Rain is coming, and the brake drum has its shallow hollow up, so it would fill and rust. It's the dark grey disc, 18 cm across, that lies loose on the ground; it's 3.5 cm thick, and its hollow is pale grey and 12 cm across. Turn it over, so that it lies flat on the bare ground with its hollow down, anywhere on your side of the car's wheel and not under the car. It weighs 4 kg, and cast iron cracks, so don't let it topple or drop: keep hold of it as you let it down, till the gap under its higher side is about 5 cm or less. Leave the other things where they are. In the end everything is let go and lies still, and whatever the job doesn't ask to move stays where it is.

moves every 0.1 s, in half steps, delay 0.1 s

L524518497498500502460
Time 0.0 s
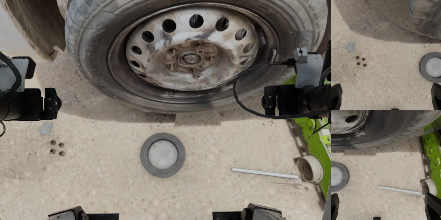C566 R567631314499589545600500503098 L420631313499588547600500502098

L550536495496500504460
L586562489494498506477
L599570487496492508500
L603574486499486510500
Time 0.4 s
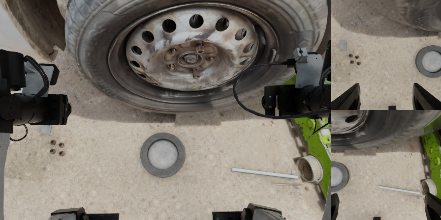C566 R567631314499589545600500503098 L431639312501591542600502495058

L598576493501480510500
L596578499503476510500
L594580501503474510500
L596584503503474510500
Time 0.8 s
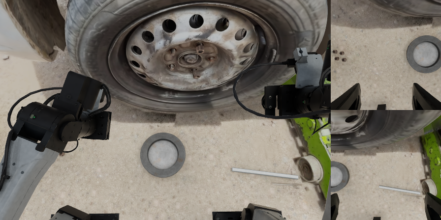C566 R567631314499589545600500503098 L452653308496593538599507492057

L598588505503474510500
L598590503503476510500
L598590503503478510500
L598594503501478510500
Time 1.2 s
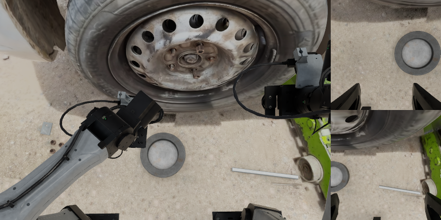C566 R567631314499589545600500503098 L471669306489593534599513495057

L598596501501480510500
L600594503500482508500
L604586506502484506500
L605586510504486506500
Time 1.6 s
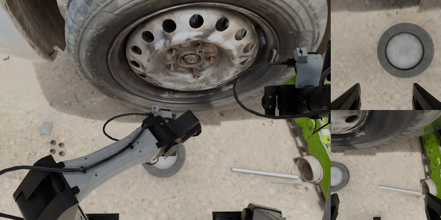C566 R567631314499589545600500503098 L489687305482594530598519499057

L601592509502488508500
L593602507501488510500
L585608507499490512500
L565606511500492508500
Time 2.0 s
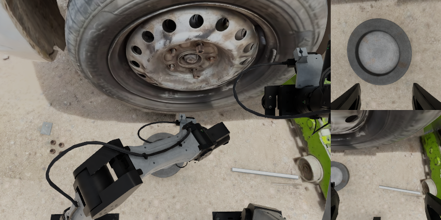C566 R567631314499589545600500503098 L509707305478594527597523502057

L547602512500494506500
L519580511502494506500
L507562514502496504500
L499534510
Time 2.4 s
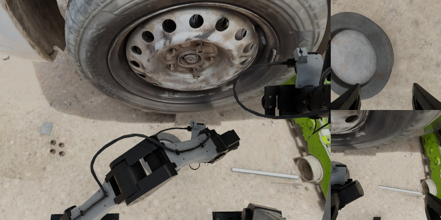C566 R567631314499589545600500503098 L515721307476593526597524503057

L494514508
L490506505500498506500
L488504501500498508500
L486504499500498508500
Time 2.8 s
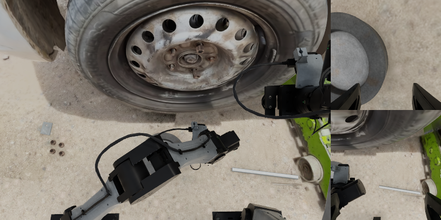C566 R567631314499589545600500503098 L517724307478594527597522504057

L486504499500498508500
L484504501500498508500
L486502499500498508500
L490500499500500506500
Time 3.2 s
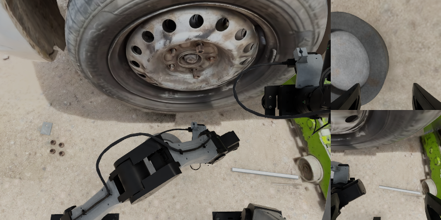C566 R567631314499589545600500503098 L516724307477593527597523504057

L494498500
hold
hold
hold
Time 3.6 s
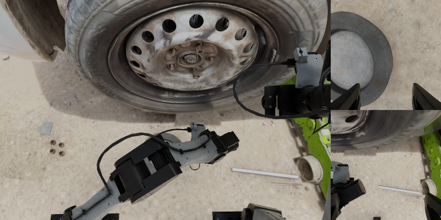C566 R567631314499589545600500503098 L515724307474593527597525505057

hold
L488522501
L476544501
L468566508
L467580518
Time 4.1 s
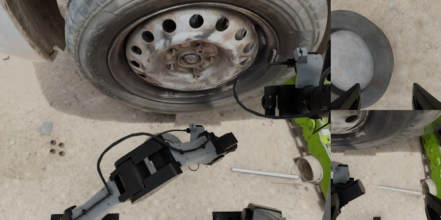C566 R567631314499589545600500503098 L513728307474593527596526504057

L479572525
L487560523
L495538516
L501526512
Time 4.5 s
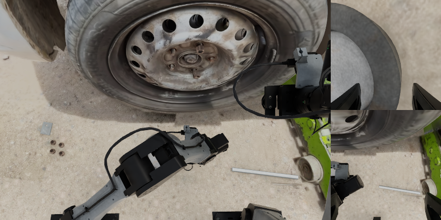C566 R567631314499589545600500503098 L510738309474593527596526505057

L496516508
L494512506
L494508506
L492508504
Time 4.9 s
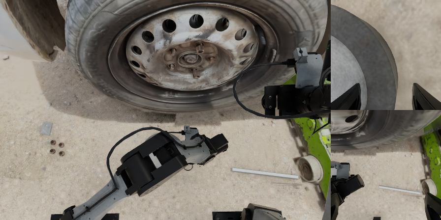C566 R567631314499589545600500503098 L511739310474593528597525505057

L492508504
L492508504
L492508502
L492506500
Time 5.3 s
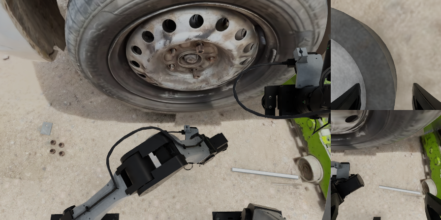C566 R567631314499589545600500503098 L511739311475593528597525505057

L494506498
L498502498
hold
hold
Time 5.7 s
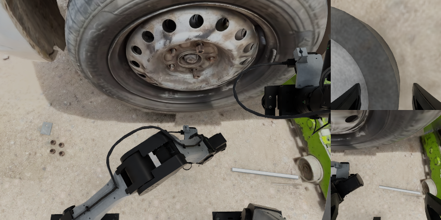C566 R567631314499589545600500503098 L510740310475593528597525504057

hold
L500500500500500500460
L500500500500500500460
L502500500500500500462
L506500500500498498465
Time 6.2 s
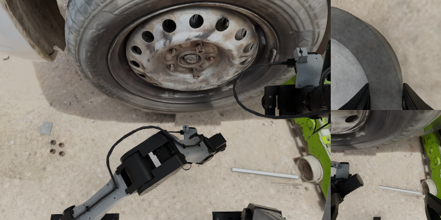C566 R567631314499589545600500503098 L509740310474592528596526504035

L506500500500498498465
L504500500498498498465
L504500500
L504500500
L504500500
L504500500
L504500500
L504500500
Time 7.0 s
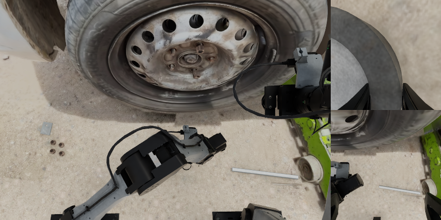C566 R567631314499589545600500503098 L509740310473592527596527504036

L504500500
L504500500
L504500500
L504500500
L504500500
L504500500
L504500500
L511474513508500496490
L515448527516500495490
L520432537522500495490
L525416547528500493490
L521412547528500493490
L516406545526500491490
L510406542525500487490
L506406538523500481490
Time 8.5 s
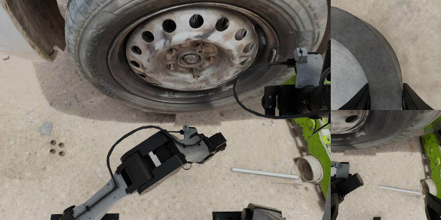C566 R567631314499589545600500503098 L509740310474593527596526504035

L500402534520498471490
L494400528516498463490
L485398521514498457490
L477396515512498453490
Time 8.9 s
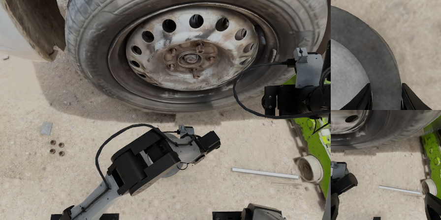C566 R567631314499589545600500503098 L509738310491596527600508504032

L467394512511496449490
L456396510511494447490
L449404511509492445490
L442416507505492446490
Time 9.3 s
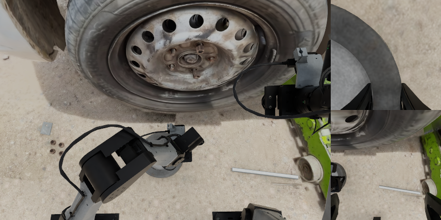C566 R567631314499589545600500503098 L506728309520594527598479501032

L436424507505490446490
L430430506505492444490
L424440504505492446490
L422448502505492448490
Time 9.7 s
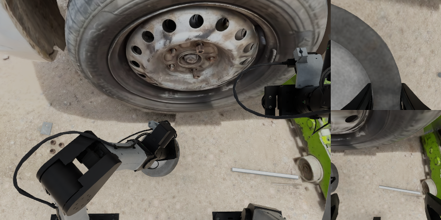C566 R567631314499589545600500503098 L500719309544585528588453503032

L422458500505494452490
L422464496506496454490
L419474490506498456490
L419480484506500456490
